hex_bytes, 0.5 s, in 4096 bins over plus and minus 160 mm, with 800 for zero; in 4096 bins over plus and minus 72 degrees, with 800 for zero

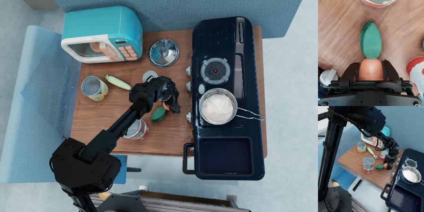R -127 725 202, 0 100 1, -64 0 76, 37. Camera 747, -21 94 25, 98 21 0

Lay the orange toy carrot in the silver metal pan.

8447DB675815834808FFF
